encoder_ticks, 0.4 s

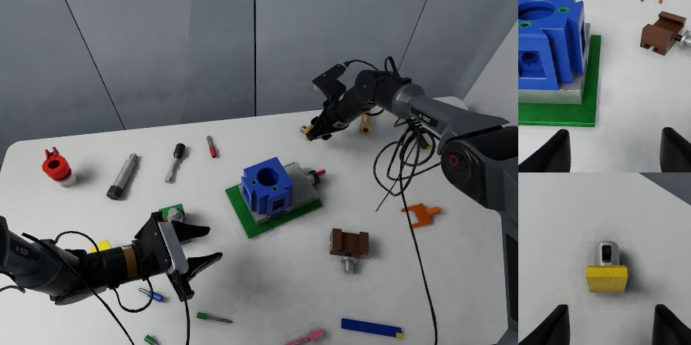R joints 10 139 -107 13 40 -32, 548 -174 55, 36 24 -90, 55 -83 0, 47. L joints -3 112 -27 71 -63 -9, 269 104 103, 29 -86 -42, -95 -32 2, 52. Camera 10 48 710, 55 -8 -83, -14 -99 0
2163,3629,826,2201,2504,1682,47,2017,3324,1741,2860,1328,1942,52

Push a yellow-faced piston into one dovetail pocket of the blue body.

2167,3678,793,2206,2490,1673,39,2017,3324,1741,2860,1328,1942,52
